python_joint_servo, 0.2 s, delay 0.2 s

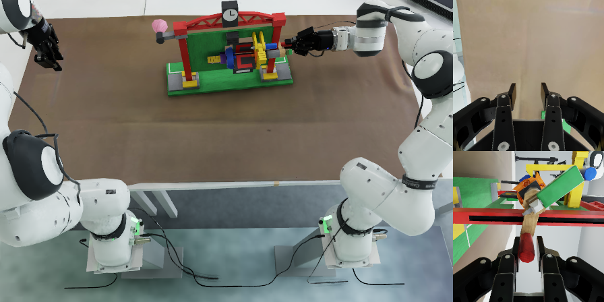R joints 135 -49 -135 -98 55 101 139, 619 -221 158, -10 99 1, -3 -1 100, 22. L joints 0 -25 10 -123 3 99 -83, 411 520 319, 0 0 -100, 100 7 0, 39. Camera -249 16 1089, 42 0 -91, -2 -100 -1
right.servo_j([2.356, -0.862, -2.348, -1.710, 0.968, 1.757, 2.425])
right.gripper.move(0.022)
left.servo_j([0.001, -0.439, 0.167, -2.155, 0.055, 1.736, -1.444])
left.gripper.move(0.039)

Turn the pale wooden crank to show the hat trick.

right.servo_j([2.337, -0.876, -2.320, -1.708, 0.946, 1.772, 2.071])
right.gripper.move(0.023)
left.gripper.move(0.040)
